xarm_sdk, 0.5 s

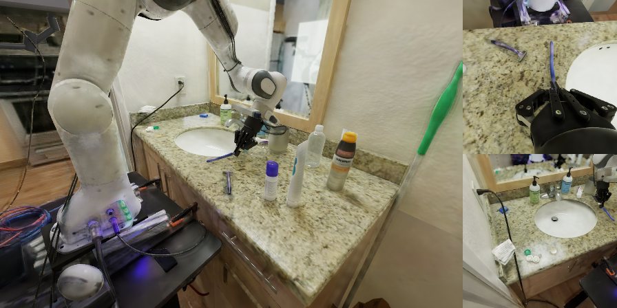R 450 -97 27, -54 17 -83, 27 96 2, 7. Camera -101 -568 383, 66 60 -45, 68 -74 1
arm.set_servo_cartesian([449.9, -96.8, 26.8, 178.7, -34.4, 165.3])
arm.set_gripper_position(63)

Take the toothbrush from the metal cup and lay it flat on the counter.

arm.set_servo_cartesian([458.3, -104.3, 17.8, 180.1, -33.1, 163.4])
arm.set_gripper_position(3)
